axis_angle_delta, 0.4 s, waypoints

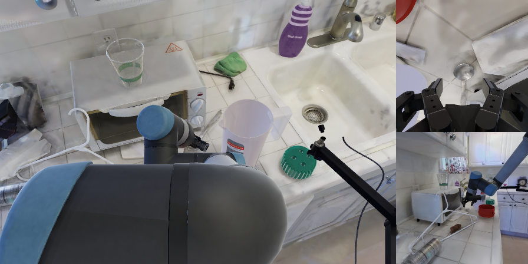R 633 -159 55, 30 -40 -87, 79 61 -1, 61. Camera 150 3 812, 54 -20 -81, -34 -94 0

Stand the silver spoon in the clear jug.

position: 0.4 -0.3 -2.6; rotation: 0.01 -0.69 0.72 0.1; gripper: 6.1
